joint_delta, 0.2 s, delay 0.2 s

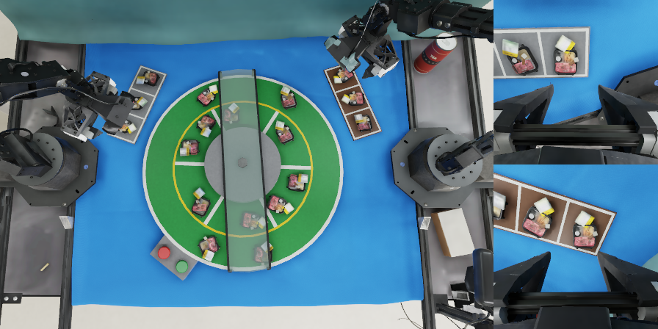R joints -57 4 32 2 53 -86, 259 -289 71, -3 -1 -100, 81 59 -3, 58. L joints 44 -25 61 -4 53 67, 110 344 72, -1 0 -100, -93 36 1, 57. Camera -174 -7 795, 23 0 -97, 0 -100 0

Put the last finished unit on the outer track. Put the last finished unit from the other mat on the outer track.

R496526509504460475501 L498547508499444500501
